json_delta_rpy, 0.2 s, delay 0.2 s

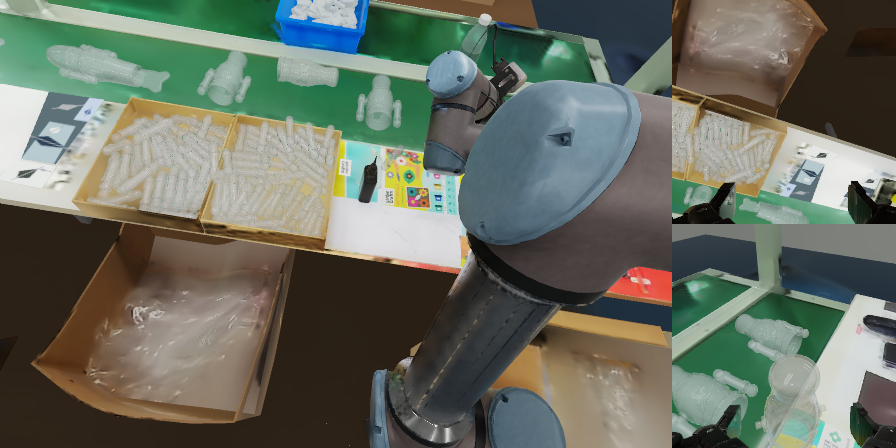R 565 -559 176, 14 -75 -64, -98 -19 0, 87. L 377 370 423, 49 1 -87, -2 100 0, 88. Camera 75 2 757, 45 -19 -87, -21 -97 11

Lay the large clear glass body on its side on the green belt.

{"right": {"position": {"x": 0.5, "y": -6.9, "z": -5.5}, "grip": 0.99}}
